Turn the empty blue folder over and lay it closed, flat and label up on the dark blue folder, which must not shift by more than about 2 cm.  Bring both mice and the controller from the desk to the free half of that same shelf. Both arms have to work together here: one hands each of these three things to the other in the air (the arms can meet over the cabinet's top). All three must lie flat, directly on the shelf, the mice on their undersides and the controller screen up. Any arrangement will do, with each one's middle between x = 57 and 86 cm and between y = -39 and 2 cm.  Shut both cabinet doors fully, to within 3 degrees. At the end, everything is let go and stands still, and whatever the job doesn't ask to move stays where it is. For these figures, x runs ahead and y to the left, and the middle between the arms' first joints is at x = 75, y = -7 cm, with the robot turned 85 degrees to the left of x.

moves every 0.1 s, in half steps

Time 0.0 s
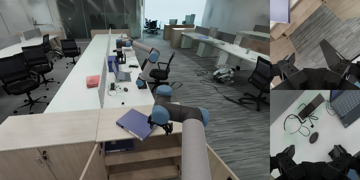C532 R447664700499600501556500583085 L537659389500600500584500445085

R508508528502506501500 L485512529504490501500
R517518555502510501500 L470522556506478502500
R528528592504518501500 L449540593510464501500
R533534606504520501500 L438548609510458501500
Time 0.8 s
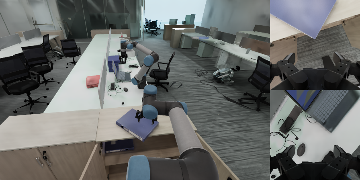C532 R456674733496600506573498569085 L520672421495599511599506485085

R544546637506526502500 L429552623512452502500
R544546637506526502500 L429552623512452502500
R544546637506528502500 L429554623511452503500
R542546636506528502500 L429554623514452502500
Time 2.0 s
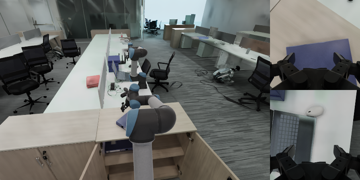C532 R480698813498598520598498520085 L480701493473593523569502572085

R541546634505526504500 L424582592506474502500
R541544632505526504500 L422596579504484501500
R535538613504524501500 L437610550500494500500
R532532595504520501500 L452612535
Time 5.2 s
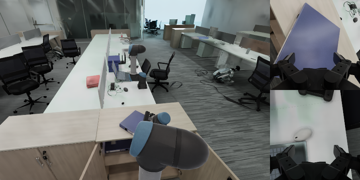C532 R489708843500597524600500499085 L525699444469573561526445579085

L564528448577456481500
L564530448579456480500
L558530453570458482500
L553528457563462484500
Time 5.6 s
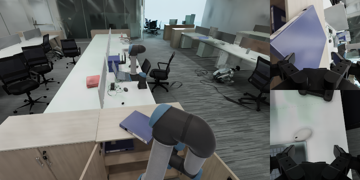C532 R489708843500597524600500499085 L536704435456543579499412547085

L536520471543474488500
L525514478530484492500
L509506490511494497500
L504504495
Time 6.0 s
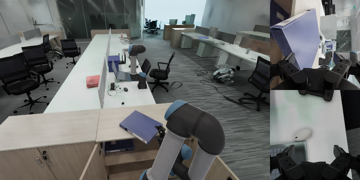C532 R489708843500597524600500499085 L541706432450531581490405530085

hold
hold
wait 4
R499512525499486498500 L499512496506500502500
R500524548497474497500 L500522492511498503500
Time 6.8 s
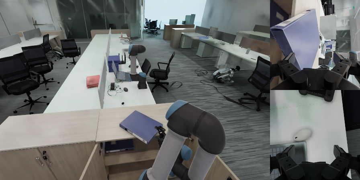C532 R489709844500597523600500501085 L541706432450530581491405530085

R499536579495460494500 L500538487519498506500
R499540594495456496500 L500544487524498505500
R497548612494446494500 L500552487525500506500
R497554620492442493500 L502550488525498506500
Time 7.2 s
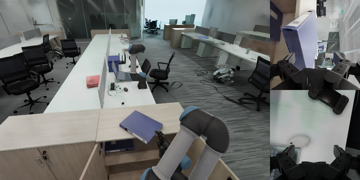C532 R489718863497598518594497533085 L540715429448515584494401514085

R496558624490438491500 L501552490521500506500
R496558624490438493500 L500552494519500508500
R498556625492438493500 L496546507514500508500
R498556625492438493500 L491540516512500508500
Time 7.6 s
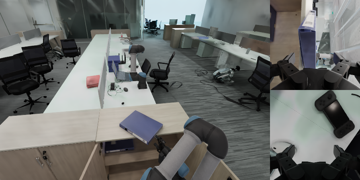C532 R489729885496599510574496567085 L540724429447503585499400502085

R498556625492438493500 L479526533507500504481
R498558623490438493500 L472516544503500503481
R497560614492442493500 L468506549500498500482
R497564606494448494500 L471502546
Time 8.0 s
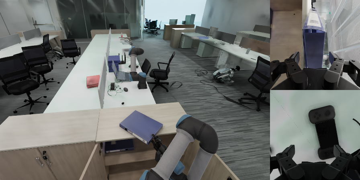C532 R489740907498600503543498590085 L535727436447500585500400501066

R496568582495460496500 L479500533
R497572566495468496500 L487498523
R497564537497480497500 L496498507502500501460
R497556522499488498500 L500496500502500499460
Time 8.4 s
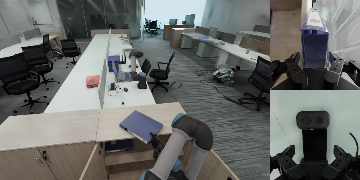C532 R489753918500600500526500596085 L533728440447500585500400500058

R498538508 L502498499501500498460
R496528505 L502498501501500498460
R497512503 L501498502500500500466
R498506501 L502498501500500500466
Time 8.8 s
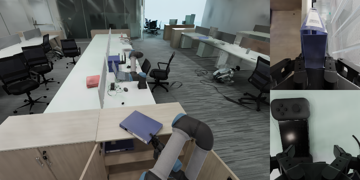C532 R489757919500600499525501597085 L533728440447500585500400500033

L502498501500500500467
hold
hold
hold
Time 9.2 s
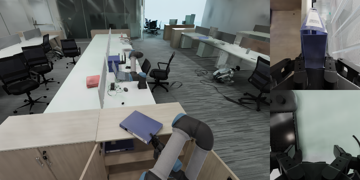C532 R489758919500600499525501597085 L533727440447500585500400500033

hold
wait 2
R487498488 L496484499498502499490
R476498476500498500500 L493470496
R460498459500496500500 L480446490491502495490
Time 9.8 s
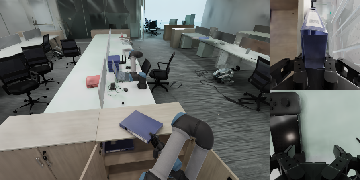C532 R486758916500600499524501597085 L532724439448502585500400502033

R454496453 L471434485488502492490
R447494446502496501500 L454416478481504488490
R448492444 L447406474479506487490
R454498451502496501500 L438398469476506484490
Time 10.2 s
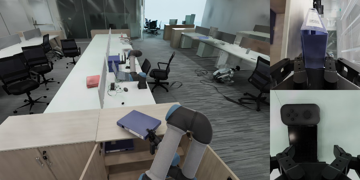C532 R477759906500600500522500598085 L525709435451516586493401515033

R459504456 L435396468476506484490
R475520473 L433400467474504484490
R484530485 L435404466476504484490
R495536496 L438408464475506486490
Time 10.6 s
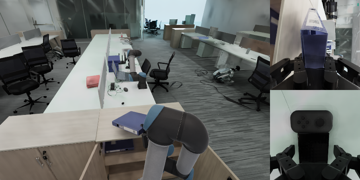C532 R472762902500600500521500598085 L515693430455533583486406530033

R497538497 L439410461475508486490
R501528498 L437410454470512489490
R501520498 L437412447467514492490
R501510498 L432412433462520495490
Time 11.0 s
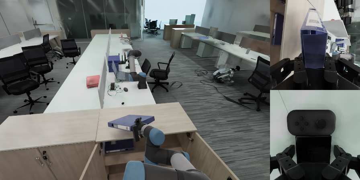C532 R472767902500600501521500598085 L502675421466555576483417552033

R501508498 L428414426459524496490
R501500496498500499460 L426412415456528499490
R501498496498500499460 L424412412454530501490
R501494498500500500460 L429424411453534503490
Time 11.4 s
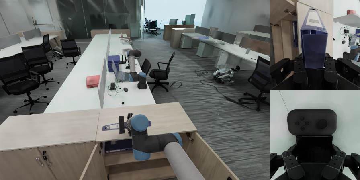C532 R472768901500600500521500598070 L489660405479576562494436577033

R500492500500500500460 L433436417455538505490
R500492500500500500460 L448462430458546508490
R500492500500500500460 L458478439461552511490
R499494502 L473508452465562512490
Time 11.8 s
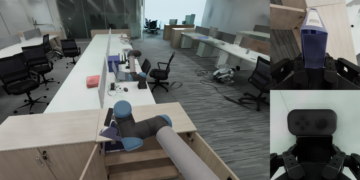C532 R472767901500600499521500598069 L480654392491590543523460589033

R499494502 L481524459469568513490
R499492502 L491544468473572515490
R499494502 L494550471474574517490
R499494502 L497554474474574517490
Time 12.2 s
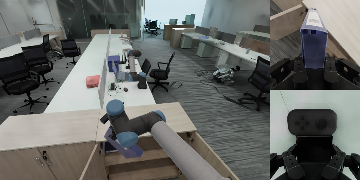C532 R472767901500600500521500598069 L478661386498596528564479574033

R499494502 L497556474472576517490
R500494500 L498564479476576516490
R500496500 L499572483480576517490
L501586490488576517490
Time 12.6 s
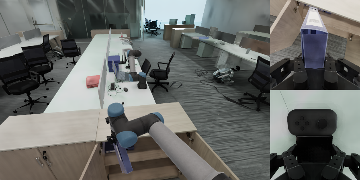C532 R472767901500600500521500598069 L478673381498599515593496536033

L502594494490578518490
L504606501497580518490
L505612506501580519490
L505618510505580516490
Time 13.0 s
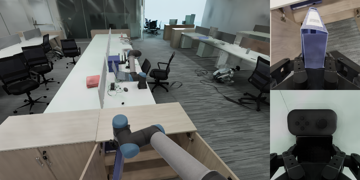C532 R472767901500600500521500598069 L479693381494599516599508486033

L505620512505580516490
L506620514507576519490
L506618514509570519490
L507612519512560522490
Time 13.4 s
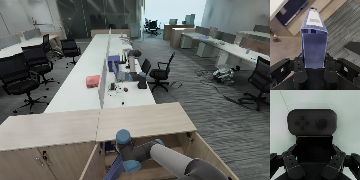C532 R472767901500600500521500598069 L480712384492597523583519447034

L506608523514554523490
L506600527518544524490
L506596529520538523490
L506588529522532523490
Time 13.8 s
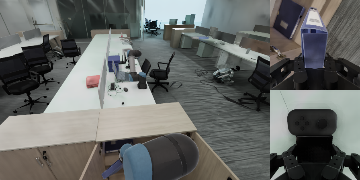C532 R472767901500600500521500598069 L481731388486592536559537428033

L506586529522530523490
L505584531522526523490
L505586533522524523490
L500588540525520527490
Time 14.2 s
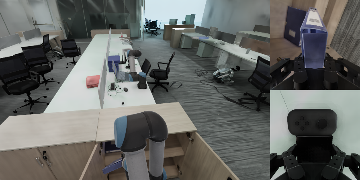C532 R472767901500600500521500598069 L482748395480582554537558427033

L499590546529516528490
L493598556535512529490
L492602562537508528490
L489606572541504529490
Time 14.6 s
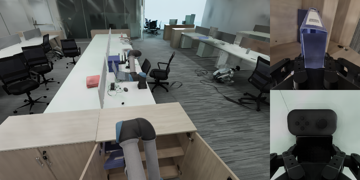C532 R472767901500600500521500598069 L481764404472565570521576438033

L489606578542502527490
L486604586543502524490
L486602588542502519490
L487594592540500514490
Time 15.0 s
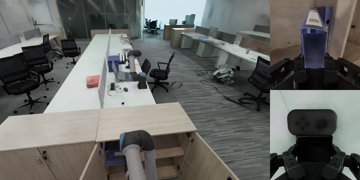C532 R472767901500600500521500598069 L478782420465539585507592461033

L489588593536500511490
L488578595532500505490
L487574592528500504490
L488564588522500503490
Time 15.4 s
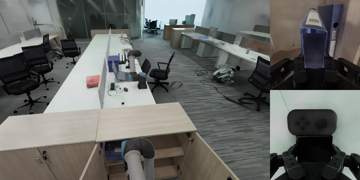C532 R472767901500600500521500598069 L476799440463516592502599484033

L490556581518500503490
L493542563512500502490
L495534551510500501490
L496522532
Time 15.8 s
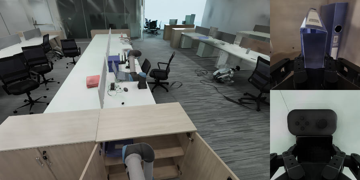C532 R472767901500600500521500598069 L474806452463508593501600492033

L497518522
L500510506
L502506501
L501502496
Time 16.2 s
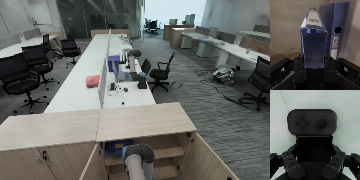C532 R472767901500600500521500598069 L474807454463507593501600492033

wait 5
R500478500 L501510504
R499458498 L501518511502500499490
R499434483500502500490 L500528515
R497426468500506500490 L500532515501500496490
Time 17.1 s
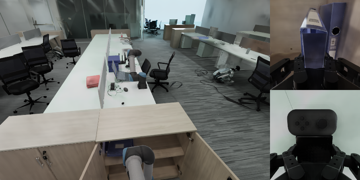C532 R472759899500600500521500598069 L474811456463507593502600494033

R498420439500510500490 L501532511
R496420417500512500490 L500530506
R496430390500516500490 L501522502
R496440375500518500490 L500516500
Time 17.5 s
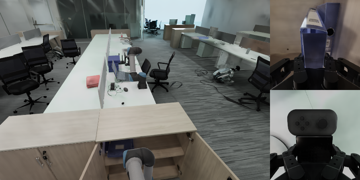C532 R472745883500600500530500596069 L474815457463507593503600494034

R500454362500520500490 L499508504496500499516
R501460360500520500490 L498506508492500498516
R501468358500520500490 L496506513483500495532
R501470358500520500490 L493506517478500491527
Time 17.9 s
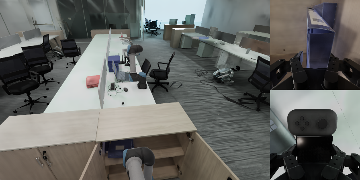C532 R472738860500600500540500592069 L474817458463512592504599489050

R502472356502520501490 L492504520476500491529
R502470356502520501490 L490504520478500491516
R502470356500520500490 L490504518480500492519
R501470358500518500490 L491506516483500493507
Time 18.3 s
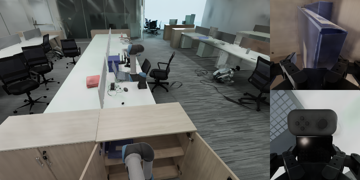C532 R473732830500600500552500585069 L473819461465529589510596473082

R502472356500518500490 L502502494491500495506
R502472356500520500490 L510498474
R502472354498520499490 L521490446498498493500
R502472354498520499490 L529484433498498487500
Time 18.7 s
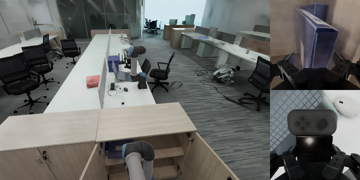C532 R473727804500600500562500578069 L475819455466533588514594470085

R502472354500520500490 L539472414497496476500
R502472356500520500490 L546464403497496468500
R496476357500520500490 L555448402494492458500
R491478357498522499490 L560438407494490452500
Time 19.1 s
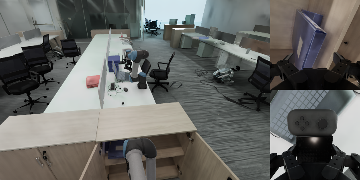C532 R473722777500600500572500569070 L484812436471543585535588468085

R483480357500524500490 L564418427492486450500
R478482358500524500490 L565408444492484450500
R471484355500524500490 L569390471490480451500
R468486357498526499490 L570382484489476453500
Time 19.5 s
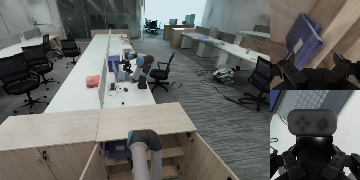C532 R469718754499600501581500559070 L494798427477555580561572468085

R466486356498526499490 L570374496489476453500
R468486357498526499490 L571374499489476453500
R468486357498526499490 L571374501489476455500
R470486359498526499490 L573374501489474455500
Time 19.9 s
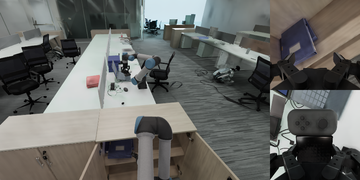C532 R463715724499600500590501543070 L509772426484568571586545477085

R478486360501524498490 L569374506490474457500
R491488359501522498490 L569372513493474460500
R509490361501520498490 L566372522496474465500
R523490363500518500490 L567372529497472468500
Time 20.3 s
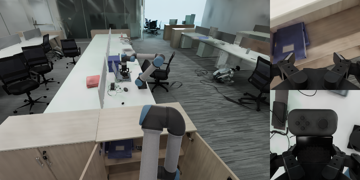C532 R462713698500600500595500530070 L521749429490575566597521491085

R537492363500514500490 L563376540499472470500
R546492363500512500490 L561378546500472473500
R552492363500512500490 L559388560503476478500
R552492363501514498490 L556398569503480482500
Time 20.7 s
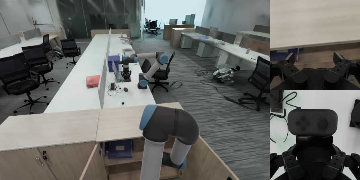C532 R469712676499600500597501523070 L531730436491576564600506507085

R554494364501512498490 L554414590503486489500
R553494366501512498490 L551424601504490493500
R559494369500510500490 L548438617505496497500
R564496371500508500490 L546442623506500500500
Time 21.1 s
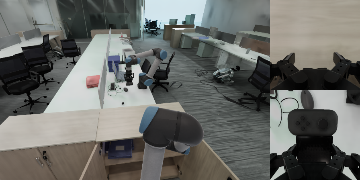C532 R480711651500600500599500516070 L541716454491575566599500514085

R574498374 L545448627
R581500378 L545450627504500501500
R587500380 L540458629504500501500
R588500382 L538466631
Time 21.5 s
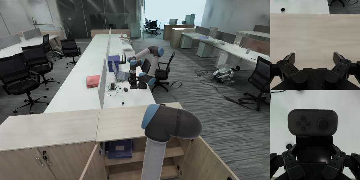C532 R495711628500600500599500515070 L549706478491573568599500514085

R590500383 L531478633504500501500
R590500383 L524484635
R590500381 L517492637
R590500383 L514496634
